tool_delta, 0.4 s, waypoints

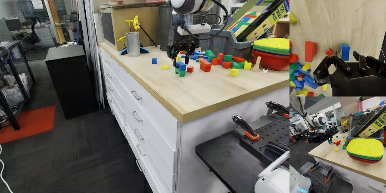R 159 249 769, 1 100 -1, -94 0 -33, 63. Camera 306, -3 48 88, 100 6 0

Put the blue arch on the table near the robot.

R500499508500499498461
